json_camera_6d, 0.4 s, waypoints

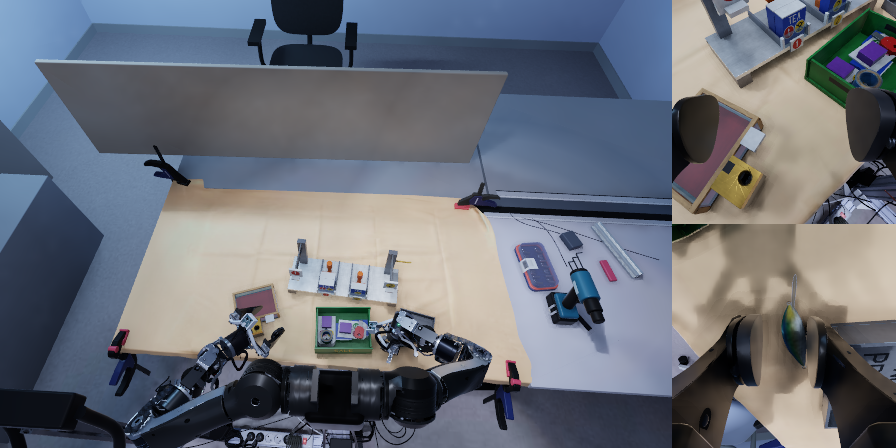R 182 395 1234, -4 55 84, 39 -76 52, 29. L -196 283 1121, 66 -37 66, 71 59 -38, 89. Camera 1255, 1 -55 -83
{"right": {"position": [0.182, 0.395, 1.234], "rotation": [-0.922, -0.345, 0.177, 0.385, -0.764, 0.518], "gripper": 0.029}, "left": {"position": [-0.196, 0.283, 1.121], "rotation": [0.249, -0.716, -0.652, 0.710, 0.593, -0.380], "gripper": 0.089}}

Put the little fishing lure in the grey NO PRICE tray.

{"right": {"position": [0.187, 0.396, 1.233], "rotation": [-0.919, -0.351, 0.180, 0.392, -0.764, 0.513], "gripper": 0.030}, "left": {"position": [-0.196, 0.283, 1.121], "rotation": [0.249, -0.715, -0.653, 0.711, 0.593, -0.379], "gripper": 0.089}}
